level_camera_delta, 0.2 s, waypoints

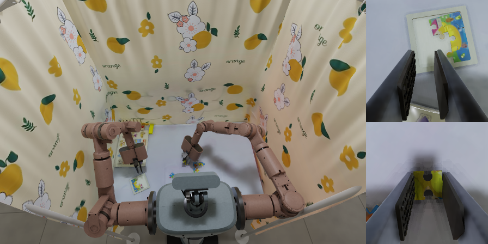R -13 1267 548, -28 93 -23, -63 0 77, 26. L -308 1204 460, 14 87 -47, -96 1 -28, 17. Camera 1288, -2 82 57, 100 3 0

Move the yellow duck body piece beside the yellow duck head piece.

R517484489501514499495 L498500500500500500499
